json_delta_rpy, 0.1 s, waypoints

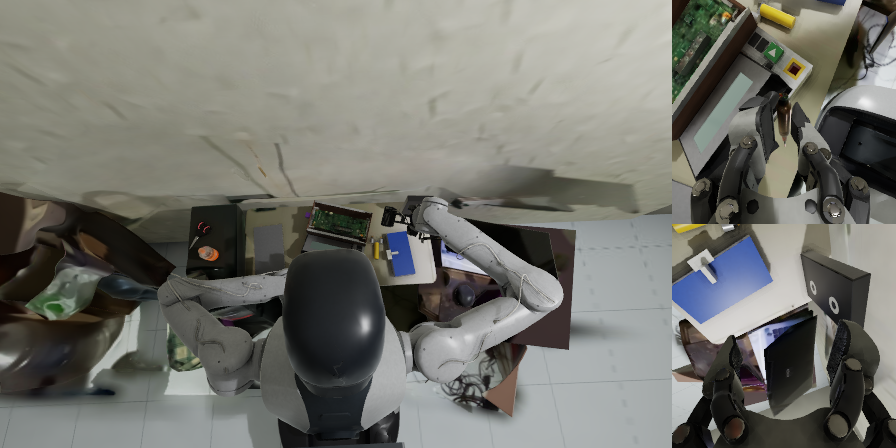R 420 -302 191, 26 1 -97, 93 -28 25, 84. L 269 -15 116, 32 -63 -71, -92 -37 -9, 10. Camera 70 -22 1280, 31 0 -95, -5 -100 -2

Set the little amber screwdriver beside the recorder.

{"right": {"position": {"x": -1.0, "y": -0.9, "z": -0.2}, "rotation": {"roll": 0.2, "pitch": 0.9, "yaw": 0.1}, "grip": 0.71}, "left": {"position": {"x": -7.7, "y": 50.4, "z": 10.0}, "rotation": {"roll": 13.2, "pitch": 6.1, "yaw": -7.8}, "grip": 0.00}}
